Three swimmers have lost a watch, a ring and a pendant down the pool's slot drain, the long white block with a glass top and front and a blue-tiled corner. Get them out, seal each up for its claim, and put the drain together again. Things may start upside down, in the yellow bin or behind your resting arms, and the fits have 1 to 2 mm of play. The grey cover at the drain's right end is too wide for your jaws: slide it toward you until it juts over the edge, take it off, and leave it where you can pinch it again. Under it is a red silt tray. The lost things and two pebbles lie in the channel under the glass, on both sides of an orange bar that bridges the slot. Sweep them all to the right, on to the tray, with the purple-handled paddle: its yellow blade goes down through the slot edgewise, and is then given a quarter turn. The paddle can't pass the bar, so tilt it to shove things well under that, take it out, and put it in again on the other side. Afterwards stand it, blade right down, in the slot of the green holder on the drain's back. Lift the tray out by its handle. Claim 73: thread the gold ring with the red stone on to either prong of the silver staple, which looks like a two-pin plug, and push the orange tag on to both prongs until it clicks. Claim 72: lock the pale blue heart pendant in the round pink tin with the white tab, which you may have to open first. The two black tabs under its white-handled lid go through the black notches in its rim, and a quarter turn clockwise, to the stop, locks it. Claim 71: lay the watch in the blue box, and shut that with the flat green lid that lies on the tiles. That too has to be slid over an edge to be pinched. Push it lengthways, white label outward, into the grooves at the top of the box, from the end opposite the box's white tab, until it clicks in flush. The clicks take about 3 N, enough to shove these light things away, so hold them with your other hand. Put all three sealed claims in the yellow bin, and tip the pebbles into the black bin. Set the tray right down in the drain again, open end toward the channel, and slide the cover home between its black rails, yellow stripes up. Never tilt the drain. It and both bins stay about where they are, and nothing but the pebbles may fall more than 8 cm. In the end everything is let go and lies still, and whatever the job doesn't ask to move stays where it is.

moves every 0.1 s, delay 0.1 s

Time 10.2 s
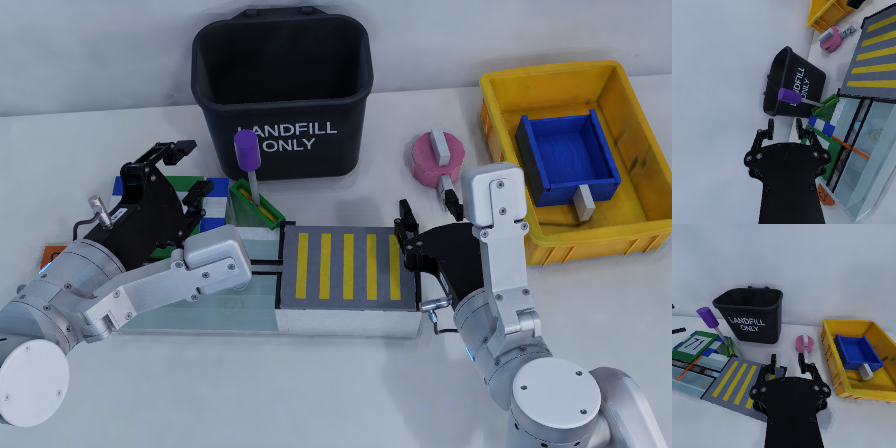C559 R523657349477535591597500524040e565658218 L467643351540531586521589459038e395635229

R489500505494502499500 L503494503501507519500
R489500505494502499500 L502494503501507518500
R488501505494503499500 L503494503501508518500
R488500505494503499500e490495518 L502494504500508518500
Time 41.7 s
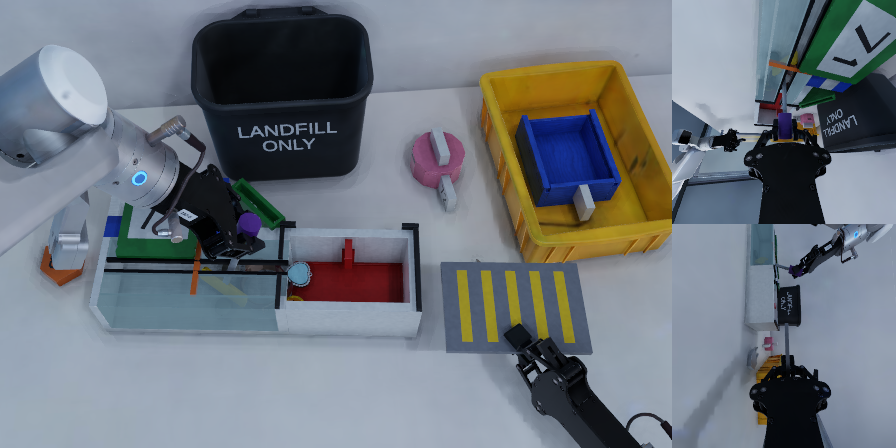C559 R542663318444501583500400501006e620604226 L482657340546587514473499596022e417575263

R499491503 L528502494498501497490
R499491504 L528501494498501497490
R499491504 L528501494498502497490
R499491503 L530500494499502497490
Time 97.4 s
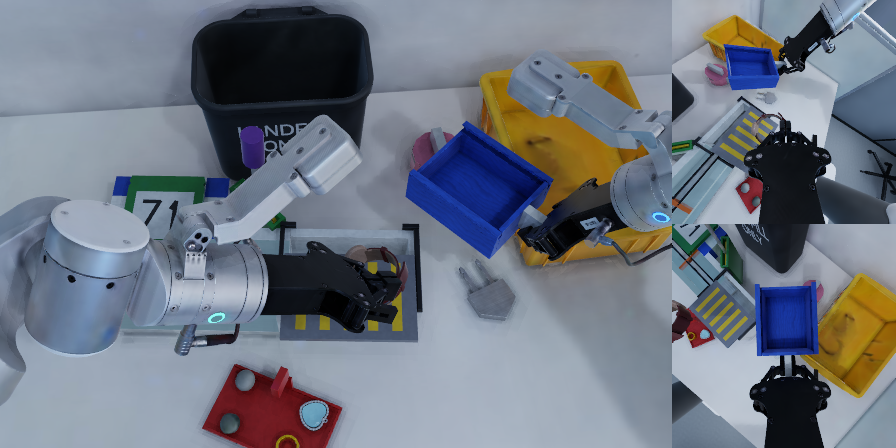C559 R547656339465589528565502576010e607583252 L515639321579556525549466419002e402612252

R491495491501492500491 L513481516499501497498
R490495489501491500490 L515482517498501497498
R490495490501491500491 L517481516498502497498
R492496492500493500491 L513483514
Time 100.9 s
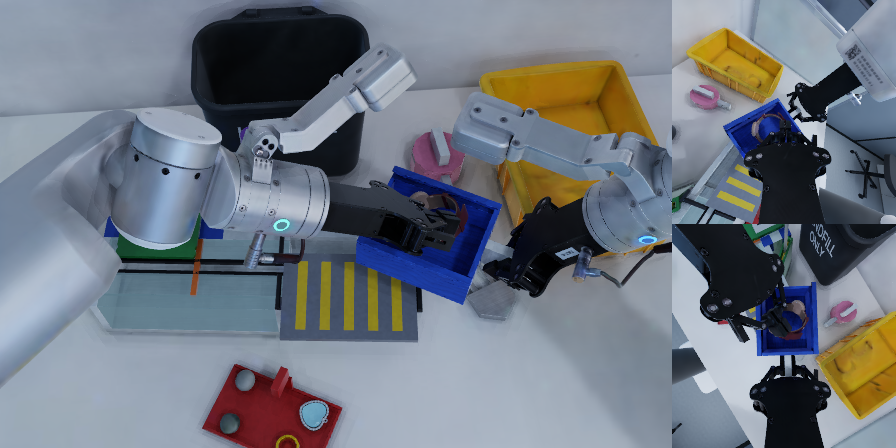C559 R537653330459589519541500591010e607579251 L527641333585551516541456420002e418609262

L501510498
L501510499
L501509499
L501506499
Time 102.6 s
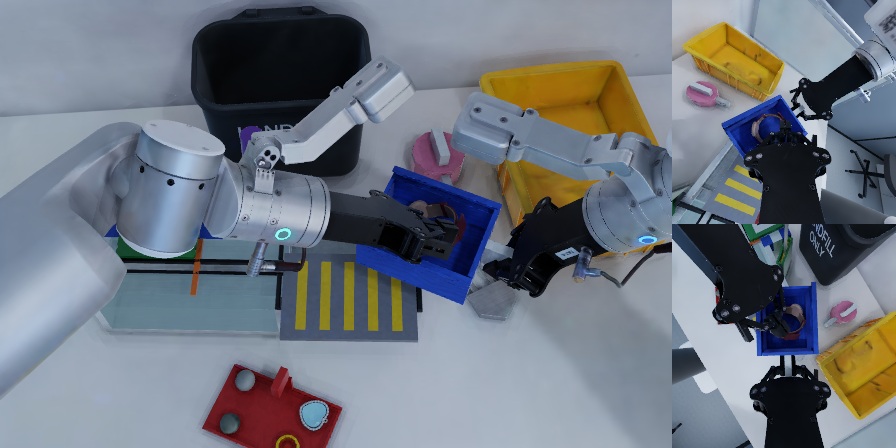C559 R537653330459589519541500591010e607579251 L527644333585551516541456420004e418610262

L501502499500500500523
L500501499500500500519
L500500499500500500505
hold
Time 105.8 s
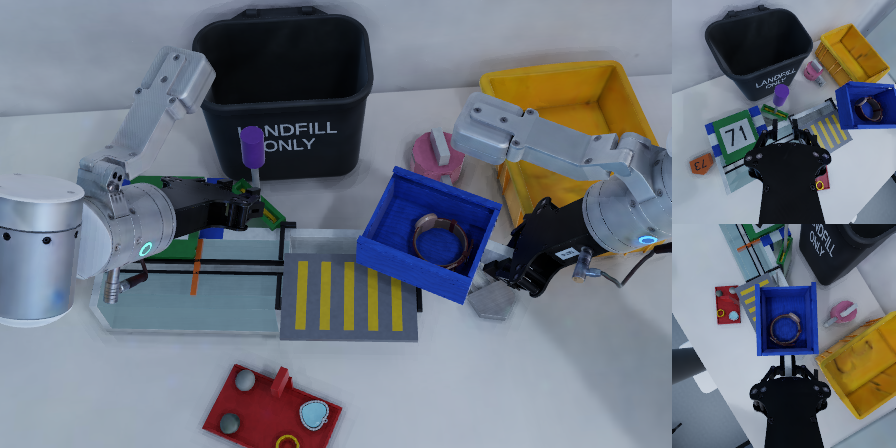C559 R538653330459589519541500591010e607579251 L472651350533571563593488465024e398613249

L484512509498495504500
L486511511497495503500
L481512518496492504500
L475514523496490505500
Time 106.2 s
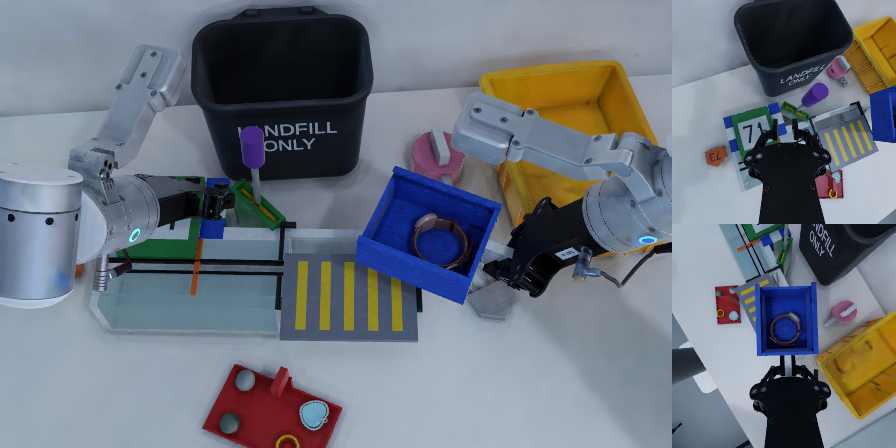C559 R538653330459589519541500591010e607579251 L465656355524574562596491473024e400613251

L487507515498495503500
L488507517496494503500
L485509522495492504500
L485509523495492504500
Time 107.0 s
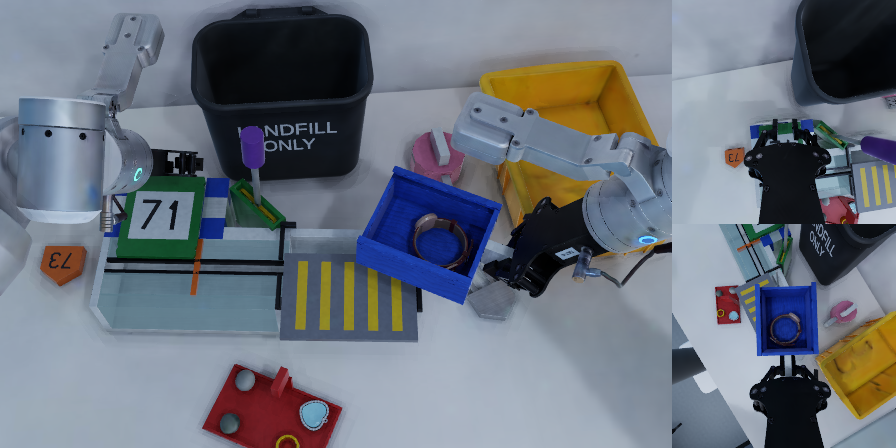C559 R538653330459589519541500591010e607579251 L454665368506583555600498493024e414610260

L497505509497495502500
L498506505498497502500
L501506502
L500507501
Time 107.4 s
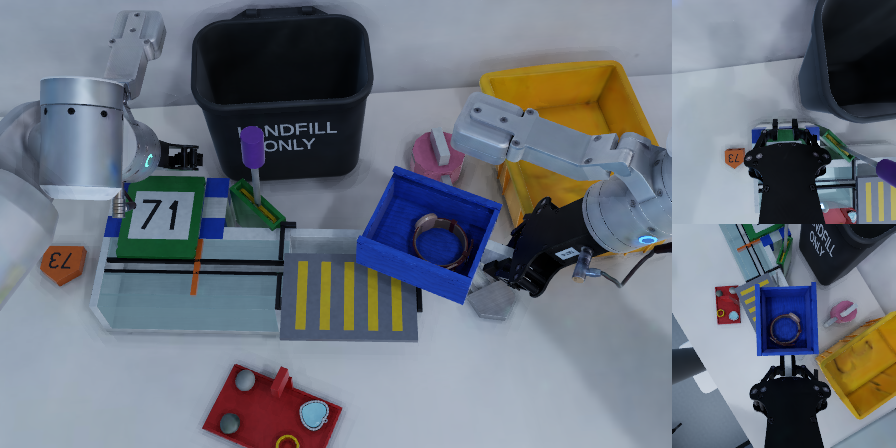C559 R538653330459589519541500591010e607579251 L453667369502585553600500497024e418609262

L501507501e501496502
L501509501e502496502
L498504502500499501500
L499500501
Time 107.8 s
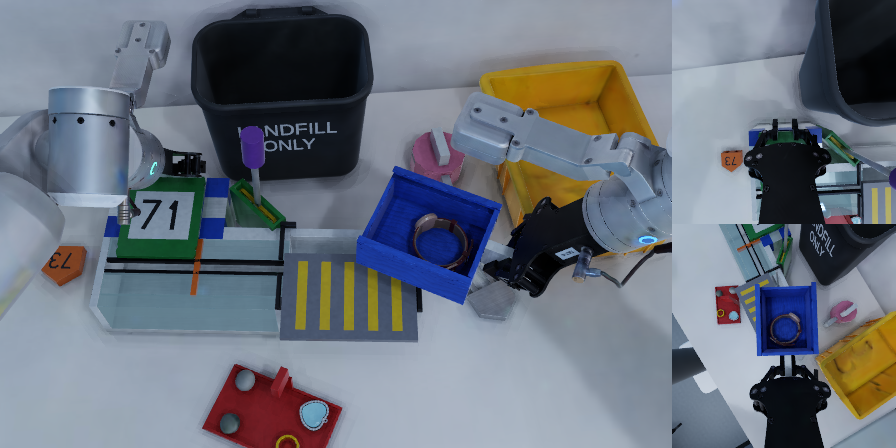C559 R538653330459589519541500591010e607579251 L453670369501585553600500497024e418609263

L502498501
L502498501
L502498501
L502498501
L502498501
L502498501
L501498501
hold
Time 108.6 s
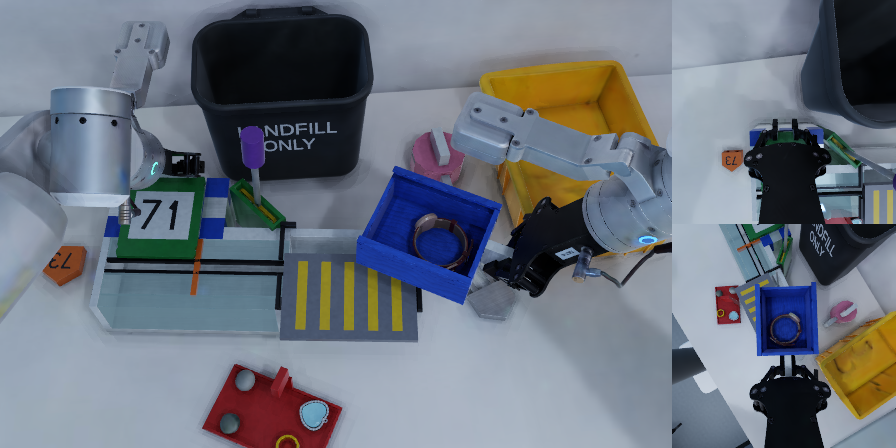C559 R538653330459589519541500591010e607579251 L453670370501585553600500498024e419609263

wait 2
L501498501
L501496500
L500497500
hold
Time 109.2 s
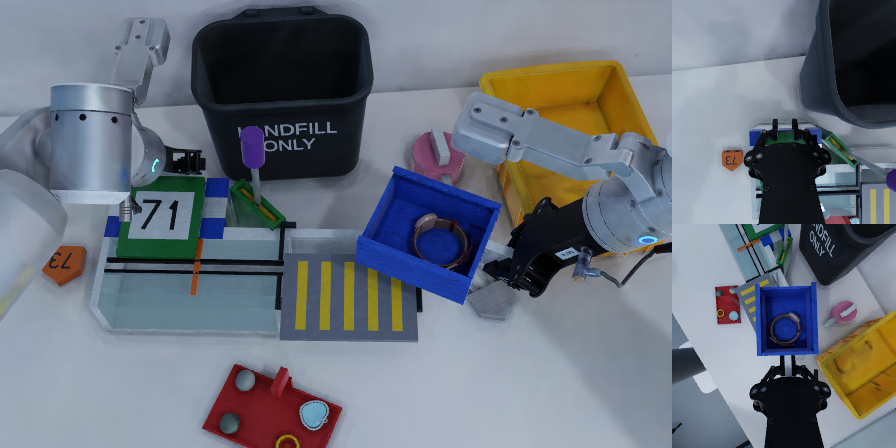C559 R538653330459589519541500591010e607579251 L454669370501585553600500498024e418609263

L499501495
L499502489
L498504484
L498505481
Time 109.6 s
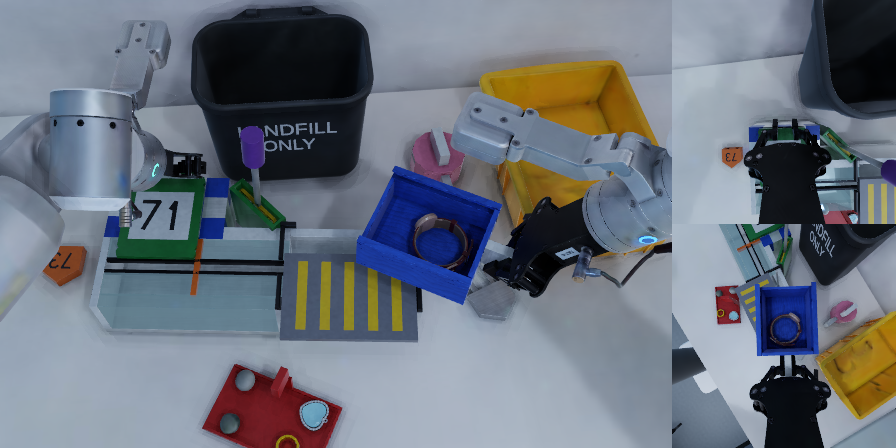C559 R538653330459589519541500591010e607579251 L454668366501585553600500498024e415610261

L498504476
L498503472
L498503471
L499503471
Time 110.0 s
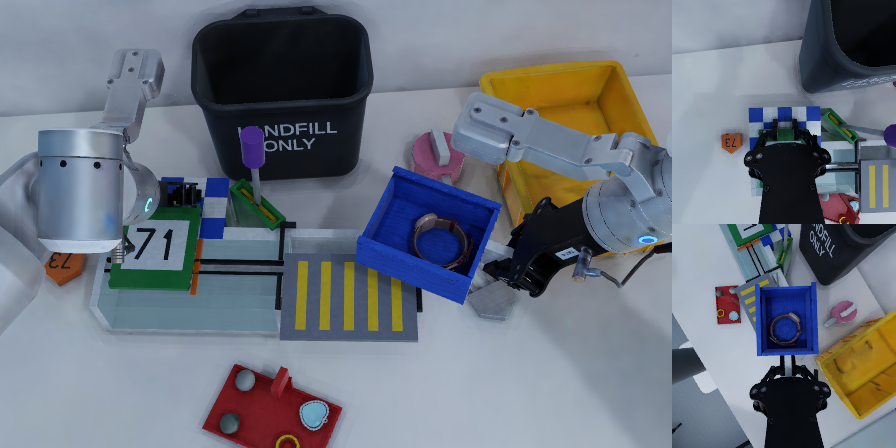C559 R538653330459589519541500591010e607579251 L454669357501585553600500498024e408613256

L499503471
L499503471
L499503482
L499503493
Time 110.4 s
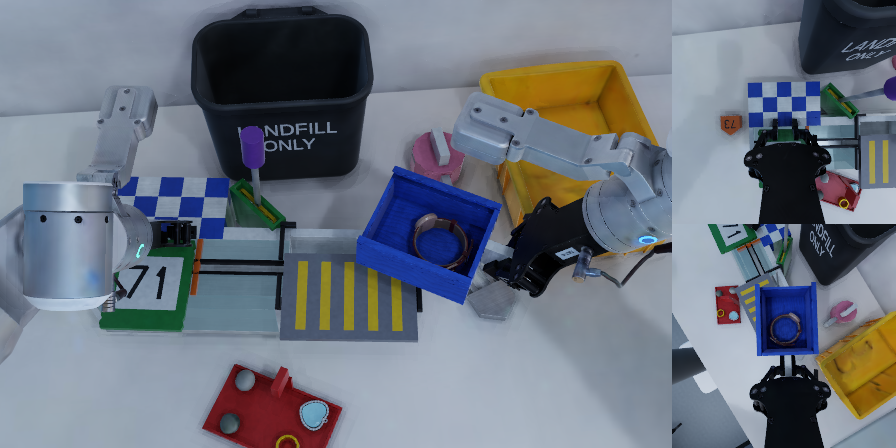C559 R538653330459589519541500591010e607579251 L454669347501585553600500497024e401615251

L497491498501503501500
L496481497503506502500
L496481493507510503500
L496487488510514505500
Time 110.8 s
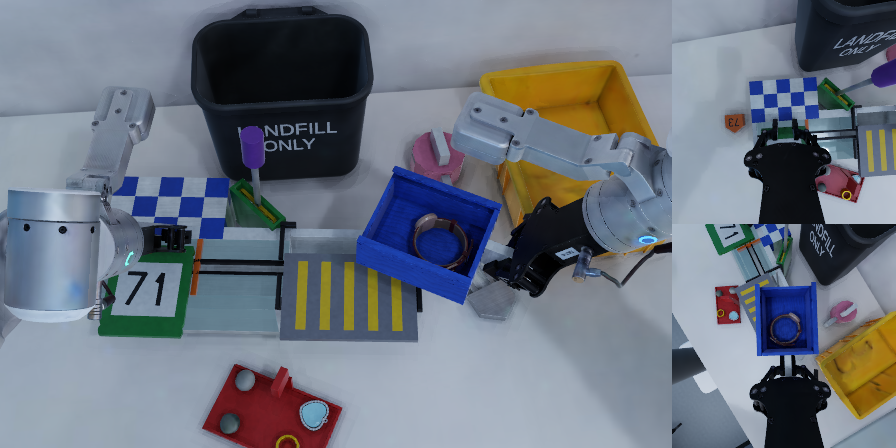C559 R538653330459589519541500591010e607579251 L453662345505580560599504487024e396614247

L494495482510515506500
L495497480509515506500
L495497481509514506500
L495496481510514506500
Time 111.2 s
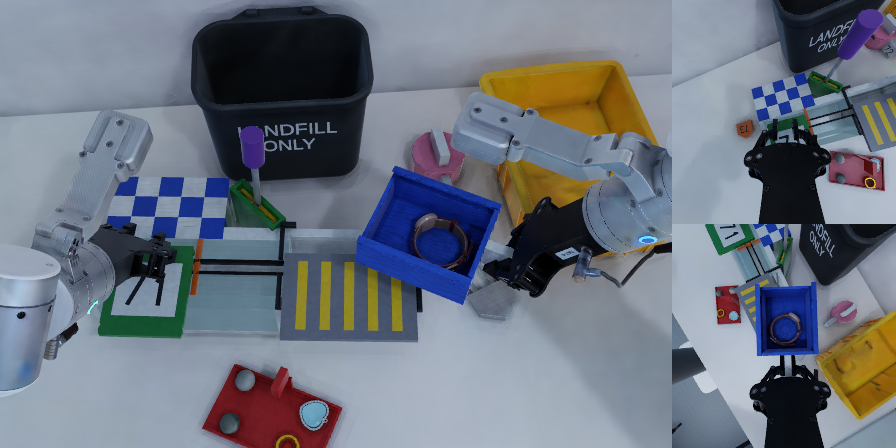C559 R538653330459589519541500591010e607579251 L451659339513570570593515467024e386611237

L494497481510513507500
L493498481510513507500
L494499481511513507500
L493500481511512508500
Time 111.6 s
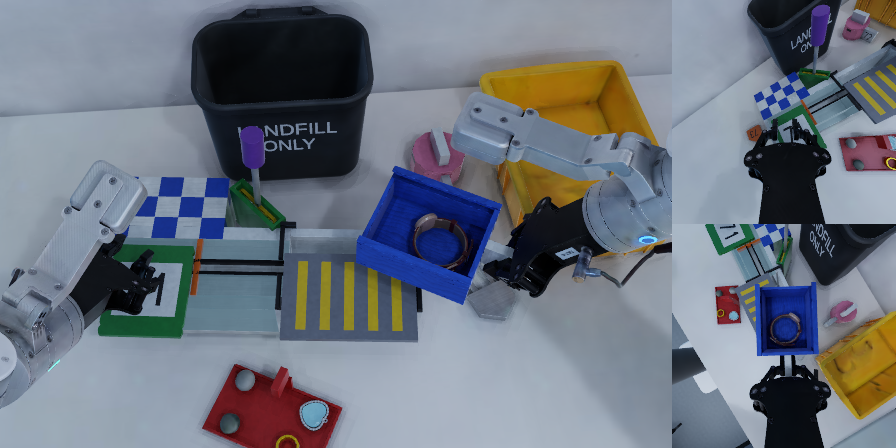C559 R538653330459589519541500591010e607579251 L450656334520560578585529456024e380608228

L494501481510511509500
L494501482511511509500
L495503482512510509500
L494506481511509509500
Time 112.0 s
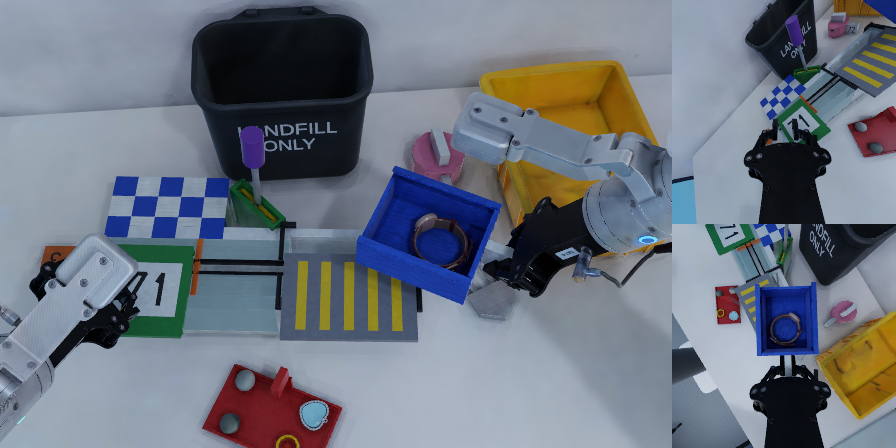C559 R538653330459589519541500591010e607579251 L448654328527545585571551451024e374605218

L496508481511508509500
L496509481512507510500
L498511481512505511500
L499513481511504512500
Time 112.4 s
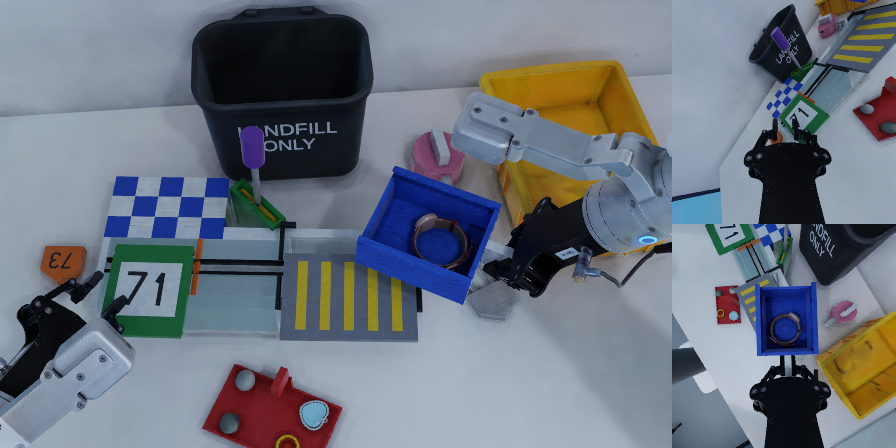C559 R538653330459589519541500591010e607579251 L446655322529533590559568456024e373604213

L502516482511503512500
L502517482511502512500
L505520482511501513500
L506522483510499514500
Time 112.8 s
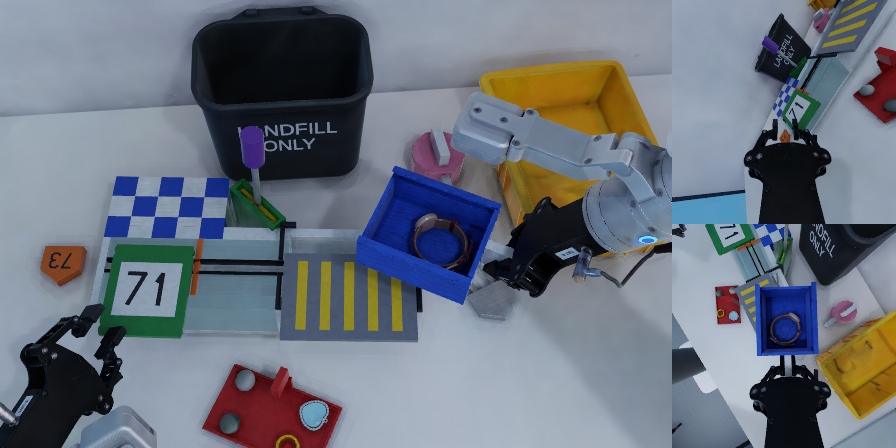C559 R538653330459589519541500591010e607579251 L447658316527519594544585470024e373607212

L509523485509498515500
L510522487509497515500
L510521489508495514500
L510520491507494514500e515530510
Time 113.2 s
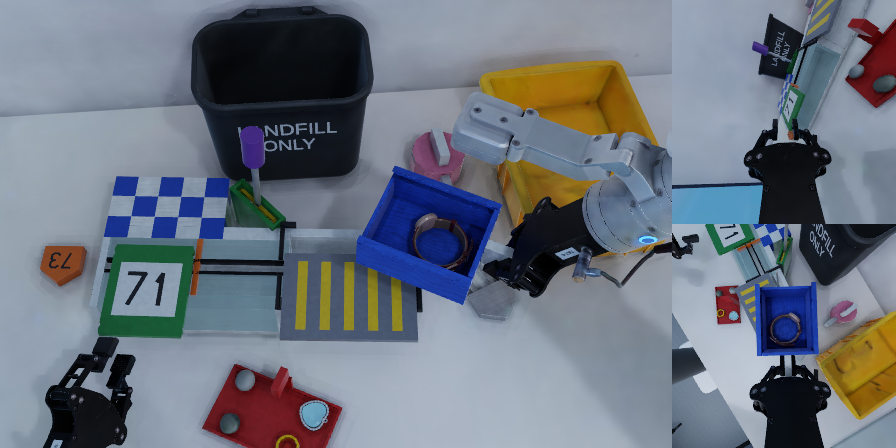C559 R538653330459589519541500591010e607579251 L449665312518509598525596486024e377615216

L508513494504497509500e511521505
L506511499503495509500
L503508503505493512500
L507508501503496508500
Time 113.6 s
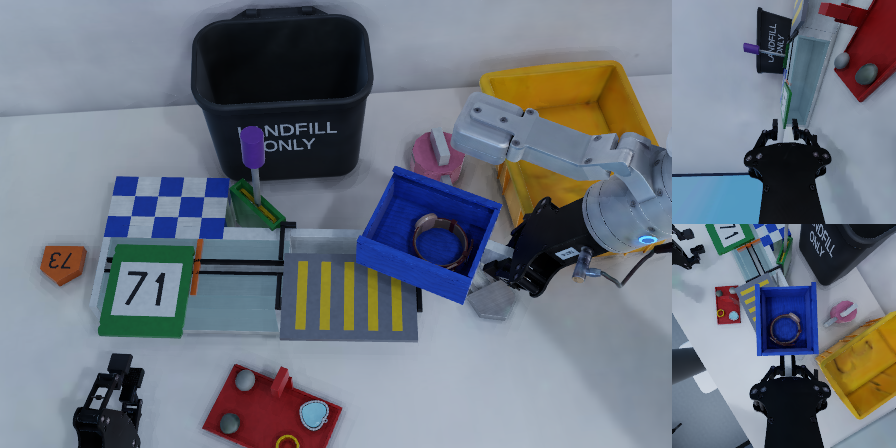C559 R538653330459589519541500591010e607579251 L451668311509504600510599495024e382623220

L504506503502497505500
L501503506502497505500
L502503507502497505500
L501503507502497505500
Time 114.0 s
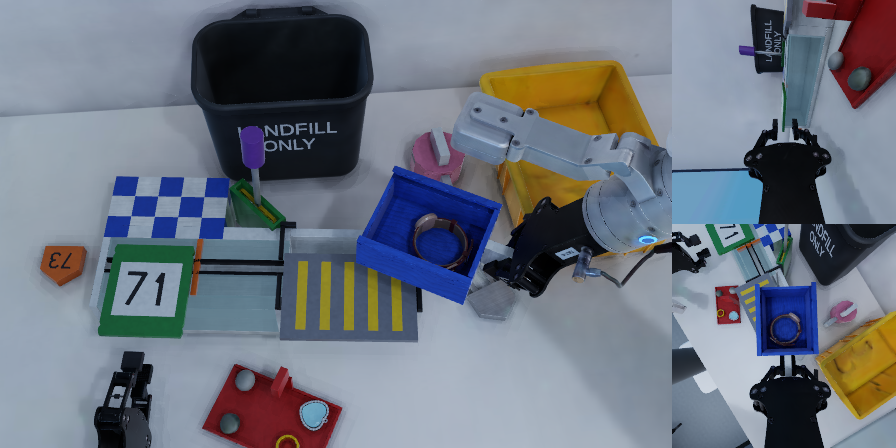C559 R538653330459589519541500591010e607579251 L452670313504501600503600499024e386628223

L501502505501498504500
L501502502
hold
hold
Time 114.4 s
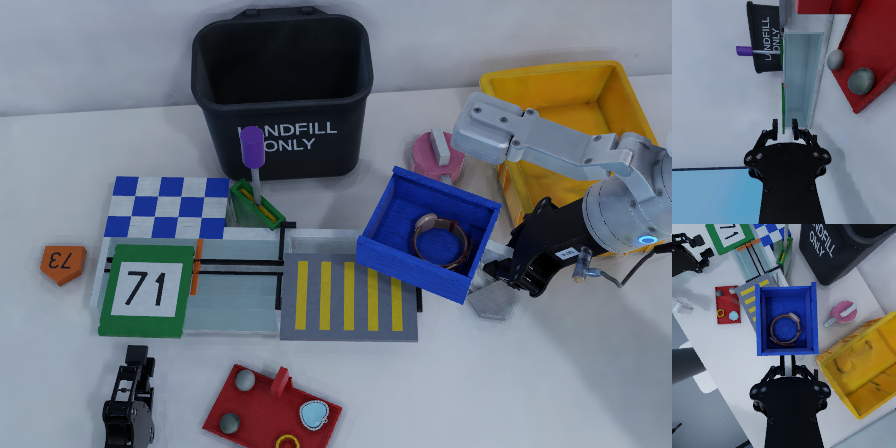C559 R538653330459589519541500591010e607579251 L453670314503500600500600500024e388629224

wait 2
L498500508
L497499514
L497497516
L499497512
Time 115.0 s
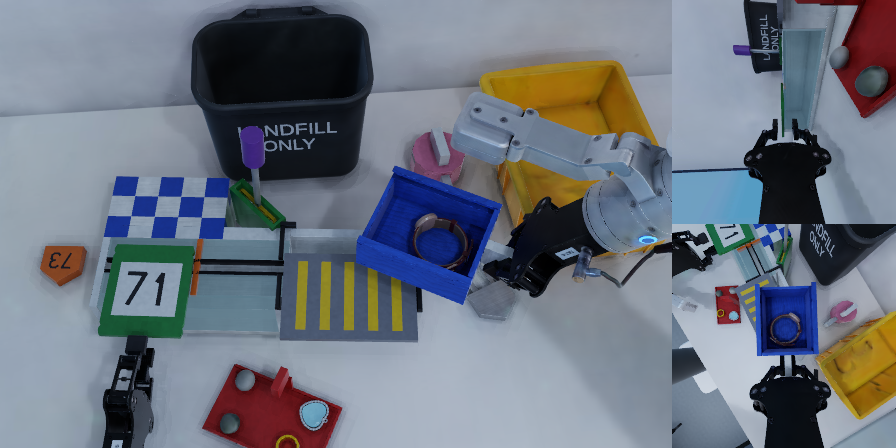C559 R538653330459589519541500591010e607579251 L452670318503501600500600499024e388629225

L499498510
L500499509
L500499509
L500499508
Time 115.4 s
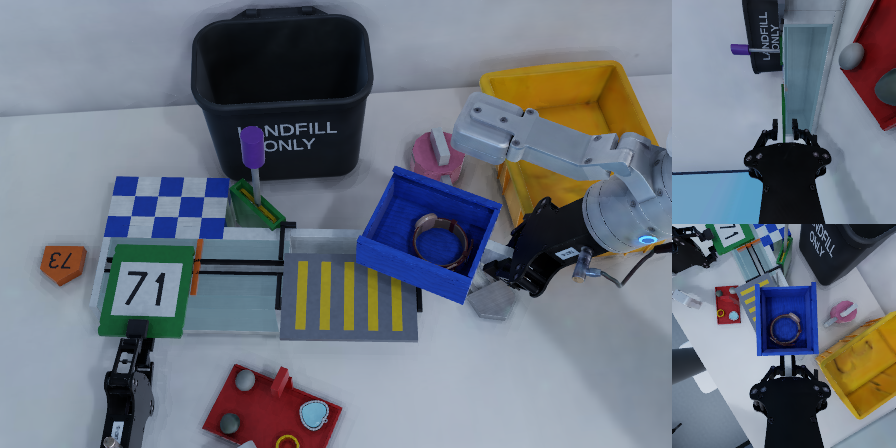C559 R538653330459589519541500591010e607579251 L452670322503500600500600500024e389628227

L500499508
L500499508
L500498505
L500499502
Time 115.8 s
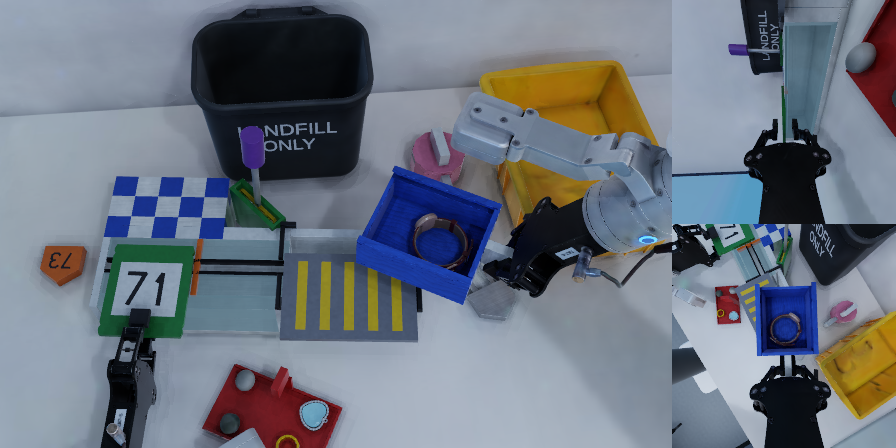C559 R538653330459589519541500591010e607579251 L452670324502500600500600500024e389628228

L500500501
hold
L500499501501500500475
L500499501501500500475
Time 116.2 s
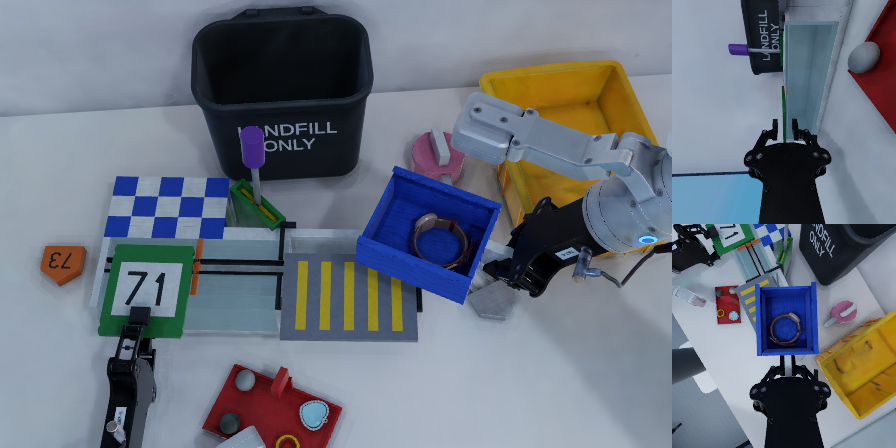C559 R538653330459589519541500591010e607579251 L452670324502500600499600500015e389628229

L500499500500500499485
L500501500500500499495
L500501499500500500495
L500501499500500500495
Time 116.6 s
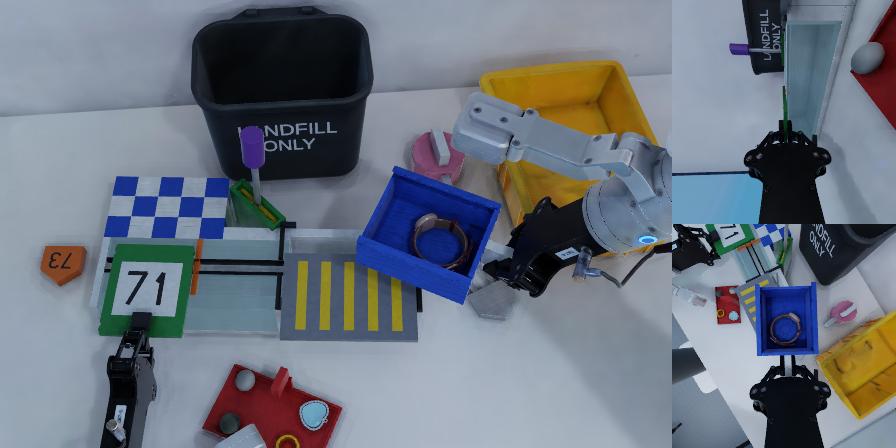C559 R538653330459589519541500591010e607579251 L452670324502499600500600501005e389628228

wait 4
R497498498501497501491 L501488493499502500495
R493496497502493501491 L502475487499505501495
R491495496502491500490 L501469487501511503495
R489494496503489500490 L501472488500516504495
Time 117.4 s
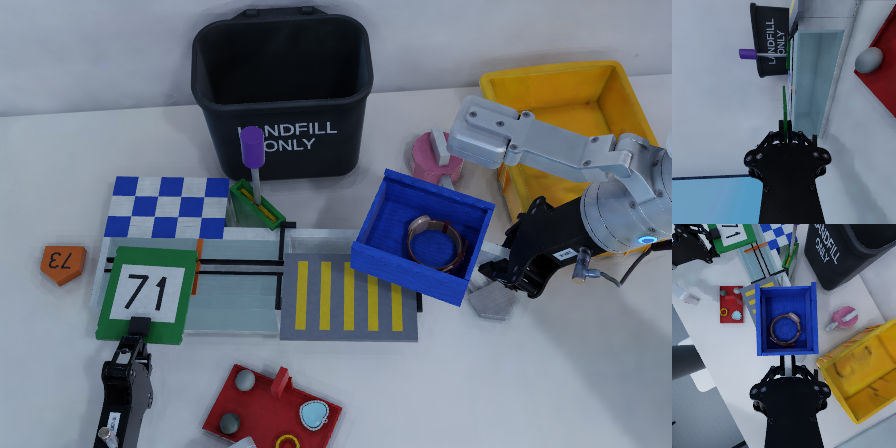C559 R535652329457588517534498594010e607578252 L454663320511500599499600500005e384621226

R488494497504489501491 L499475488500518505495
R489494497503489501490 L499474489501518504495
R489494496503489501491 L498476489501517504495
R489493497504489501490 L498475489501517505495
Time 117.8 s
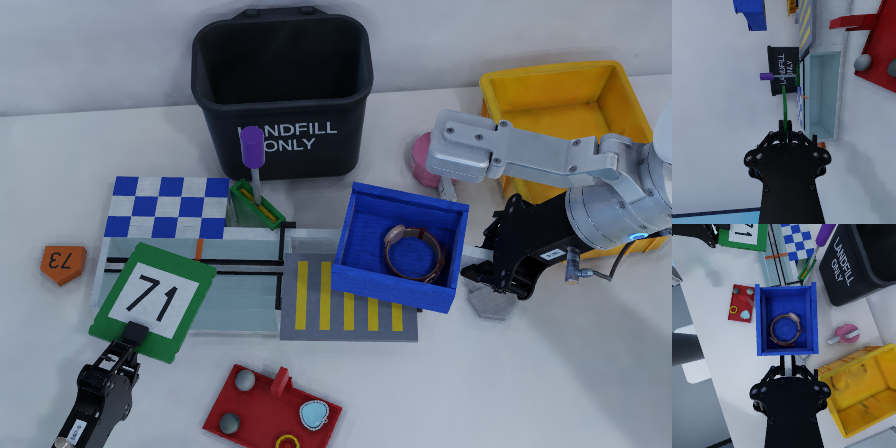C559 R529649328452587514516493598010e605577253 L456654313541503591492600500005e375606217

R489494496504489501491 L498475488501517505495
R488494496503489500491 L496474488502517504495
R488494496503489500490 L496474487503517504495
R488493497504489501490 L495474488503517504495
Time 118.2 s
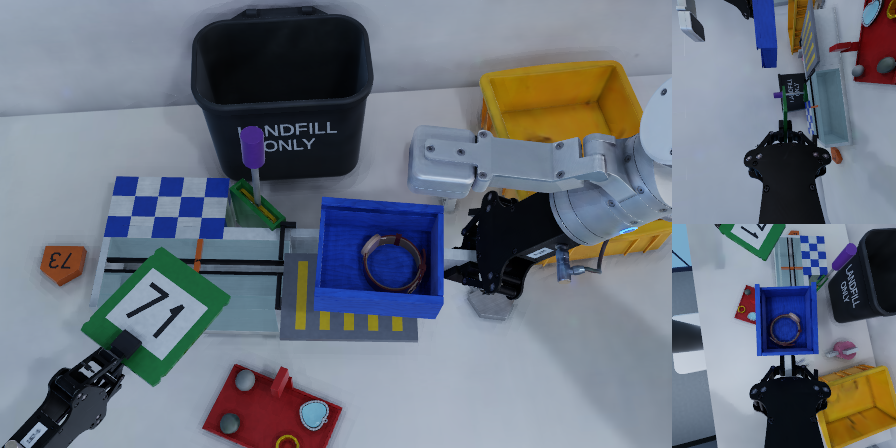C559 R525646326450586511502489599010e604576254 L457646307562504578488599504005e371598208

R489494496504489501491 L494474489503517504495
R489493496504489501491 L494473489503516504495
R488493497503489502491 L497475491503516504495
R488493497503489502491 L499476492504516504495
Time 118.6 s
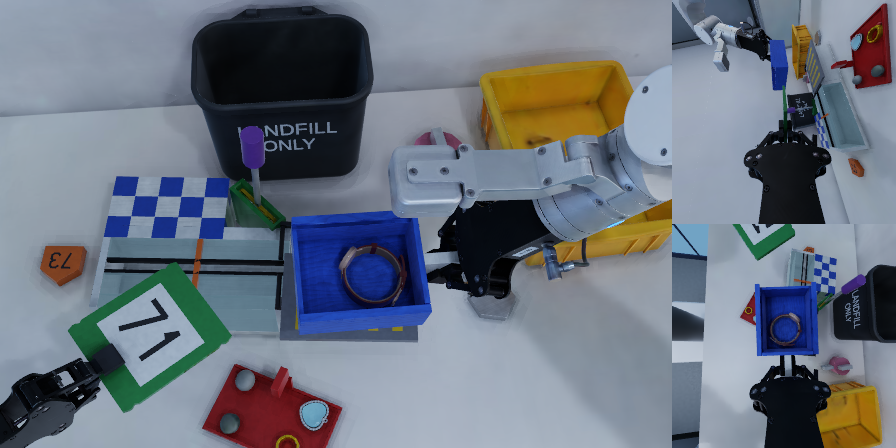C559 R520643325446584506484482597010e602575256 L458636300582506557485598511005e370594202

R493496499502494501490 L498484498504510502495
R493497498502494501490 L502488501503510502495
R492496497503492501491 L509490499503514503495
R493497497502493501491 L507488501503510502495
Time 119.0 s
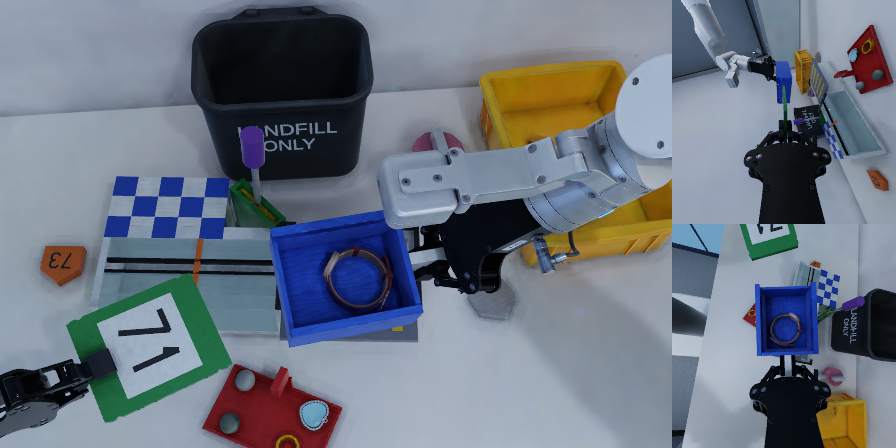C559 R517642324444583504475479595010e601575257 L459633299590507543484597516005e370594204

R496499498501496500491 L506493504502505500495
R497500499501497500491 L507497504501503500495
R496499499501497500491 L508498503501503500495
R497499499501497501491 L507497503501502501495
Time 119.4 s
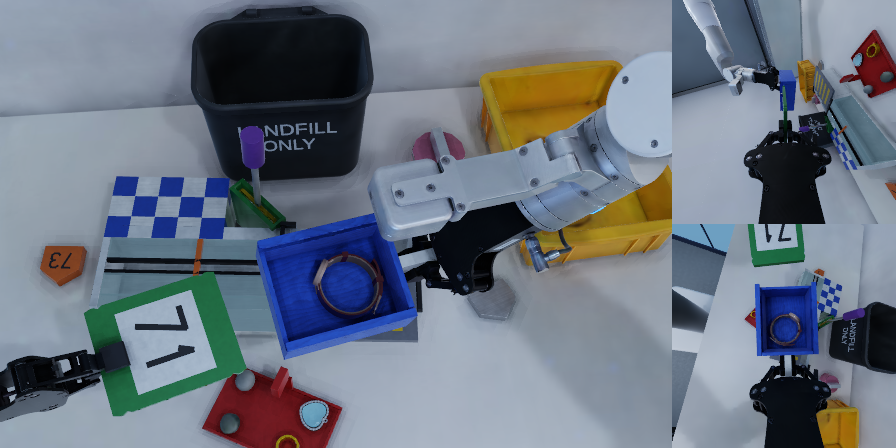C559 R515641323444583503470477593010e600575257 L462632300592508538484597518005e371594209

R497499499501497501491 L507497503501502501495
R498500499500497500491 L507496503501503500495
L505497502
L502497502
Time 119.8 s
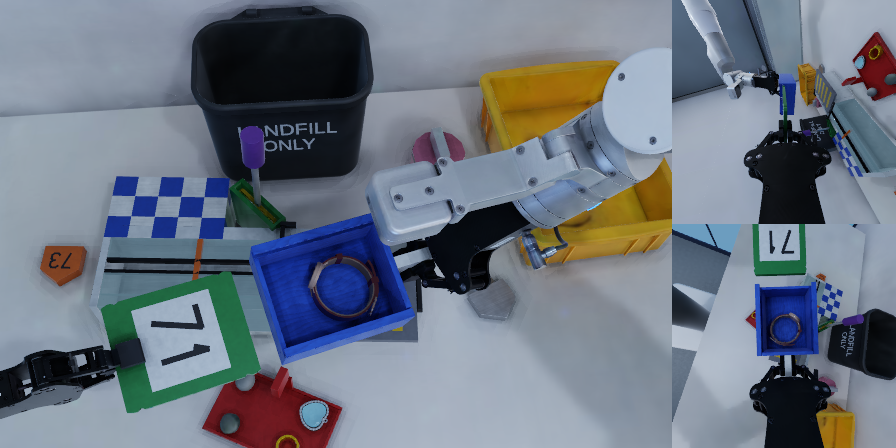C559 R514640323443582501467476591010e599575258 L464631300593508535485597519005e371594211

L500498501
L500498501
L500498501
L500498502
L500498502
L500498501
L500497501
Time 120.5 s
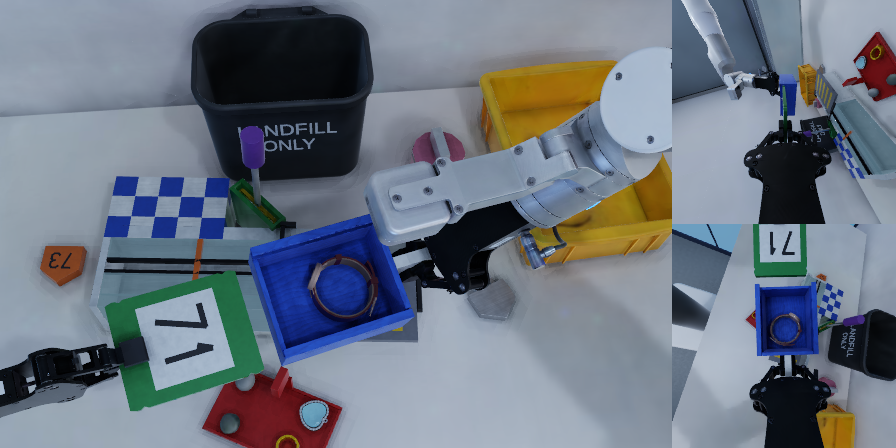C559 R514641323443582501467476591010e599575258 L465631300593507535485597520005e371594212

L500497501
L500498501
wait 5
L502498502
L504497504
L505497505501499501495
L504498505
L503498501
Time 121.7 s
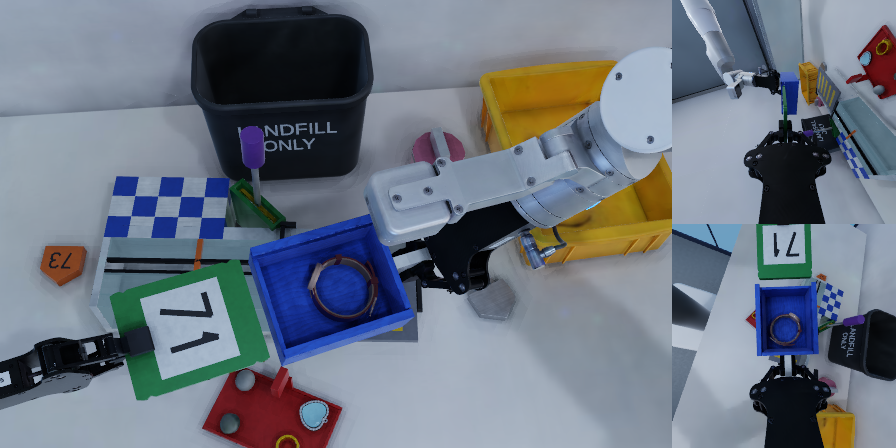C559 R514641323443582501467476591010e599575258 L466630302593508537484597520005e371594213

hold
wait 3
L501501501
L502502501
L502502501
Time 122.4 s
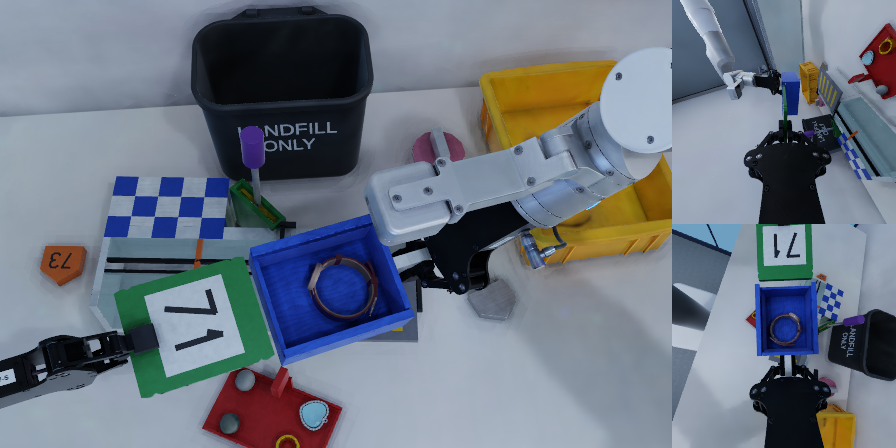C559 R514641323443582501467476591010e599575258 L467630302593507536484597521005e372594213

L501502501
L500503500
L499503500
L499502500
L499502500
L499502500
L499502500
L499502500
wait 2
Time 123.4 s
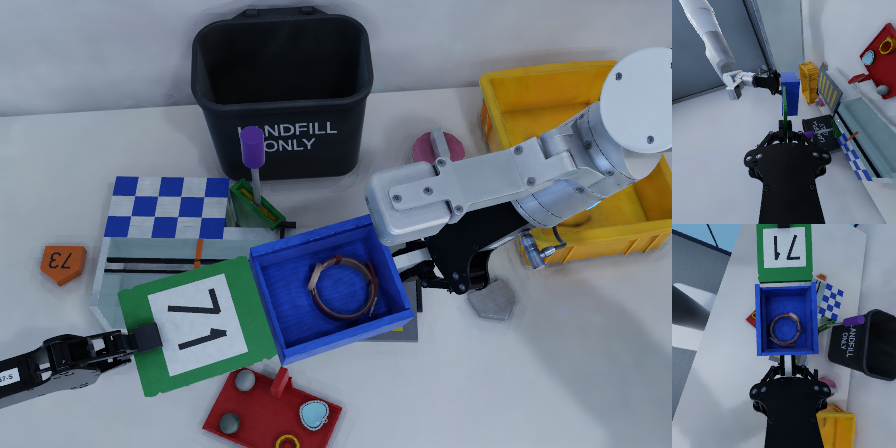C559 R514641323443582501467476591010e599575258 L467630303593508536484597521005e372594214

hold
L503501501
L506501502500501499495
L507501503
L507501503
L507501503
L507501502
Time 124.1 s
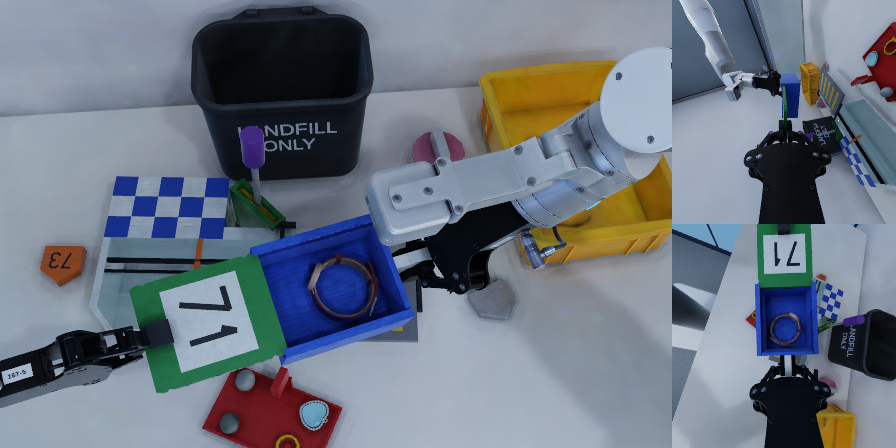C559 R514641323443582501467476591010e599575258 L470631304593507536485597521005e372595216

L504500501
hold
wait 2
L509501503
L517501507
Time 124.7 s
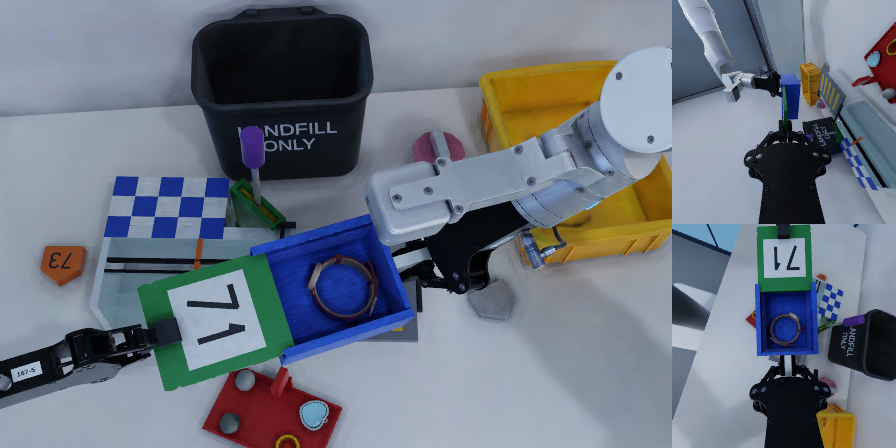C559 R514641323443582501467476591010e599575258 L471631304593507536485597521005e373595219

L522501507
L521500508
L519501507
L516501506
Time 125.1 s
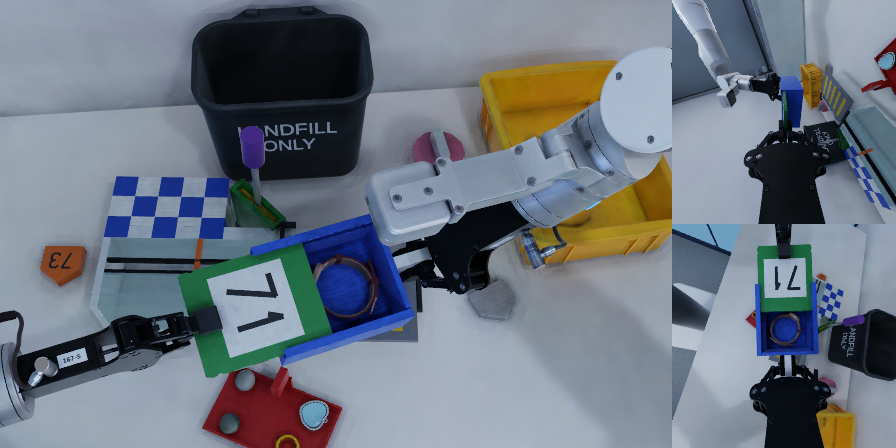C559 R514641323444583501467476591010e599575258 L480631307593507536485597521005e375596224

L513500505
L508500503
L506500502
L506500503
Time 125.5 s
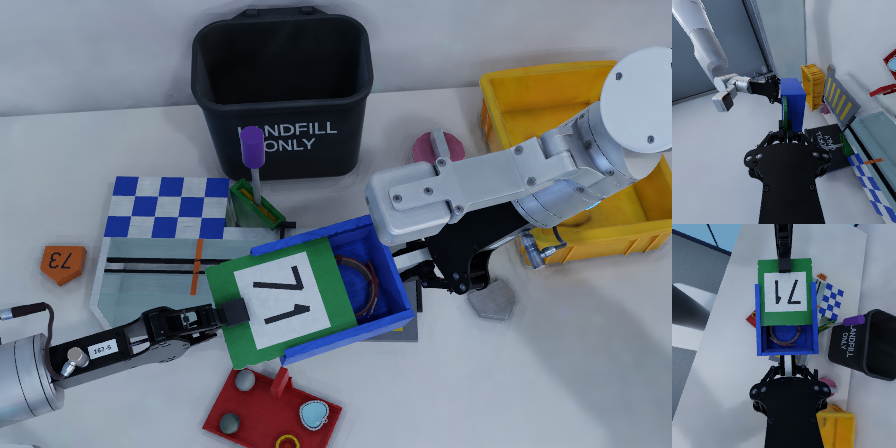C559 R514641323444583501467476591010e599575258 L483632309593507536485597521005e377596227

L508500503
L508500503
L507500503
L506500502
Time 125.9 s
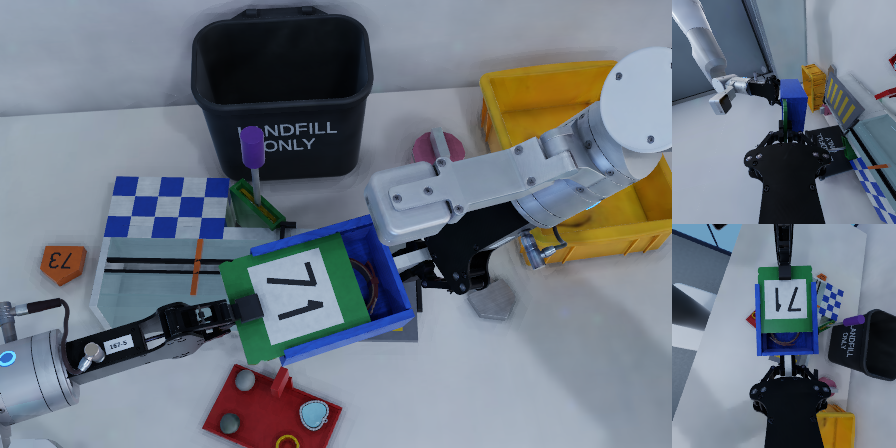C559 R514641323443582501467476591010e599575258 L486632310593507536485597521005e378597229

L504499501
L502499501
hold
hold
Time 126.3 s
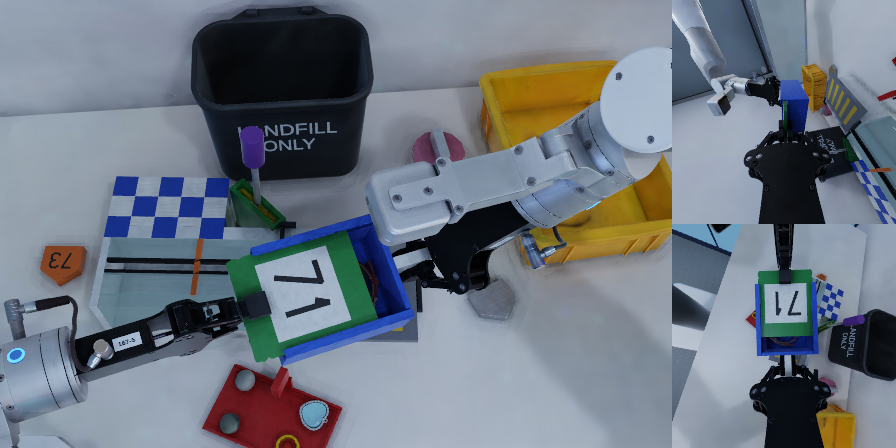C559 R514641323443582501467476591010e599575258 L487632310593507536485597521005e378597230

hold
hold
L500499500500499500514
L500499500500499500513
L500500499500500500511
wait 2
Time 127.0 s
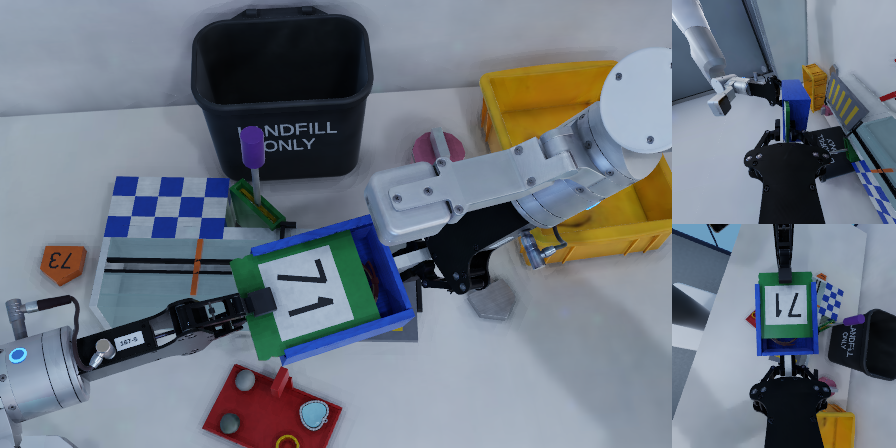C559 R514641323444583501467476591010e599575258 L487632310593507536485597521016e377597229

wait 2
L490500495
L481499491
L477499490499500500500
L477498490
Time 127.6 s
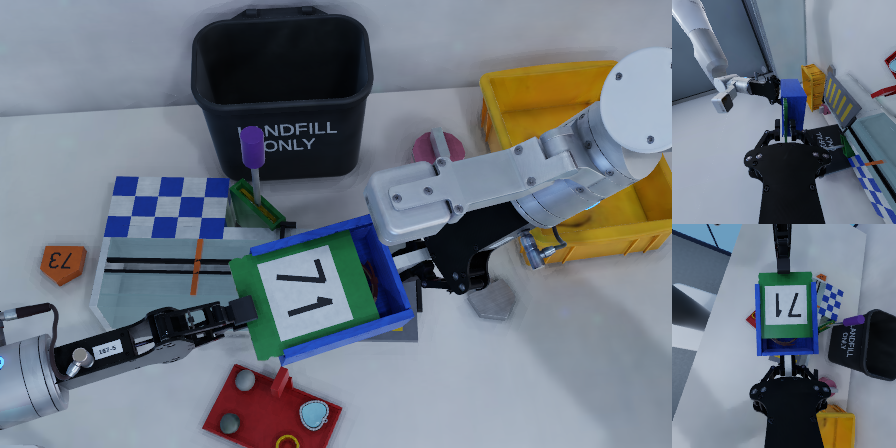C559 R514641323443582501467476591010e599575258 L480631307593507535485597520017e376596225

L486498494
L495499498
L502494498
L503488497
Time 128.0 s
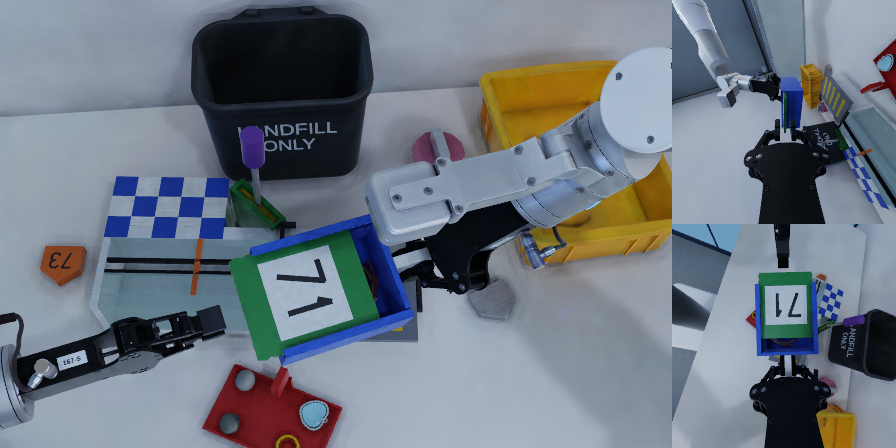C559 R514641323443582501467476591010e599575258 L478630306593508536485597519017e374595222

L502490498
L501494499
L507499503
L514500506
